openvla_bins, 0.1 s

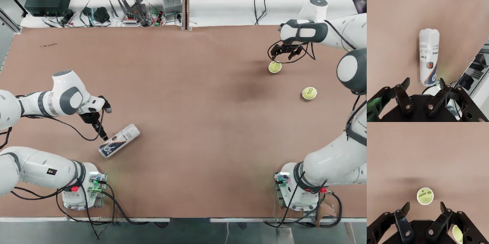R 558 -359 1127, 1 37 93, 100 -3 0, 86. L -396 64 976, 15 70 70, 59 50 -63, 86. Camera 1037, -2 -36 -93

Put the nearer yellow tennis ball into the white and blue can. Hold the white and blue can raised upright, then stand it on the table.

128 128 128 128 128 128 255 128 128 128 128 128 128 255
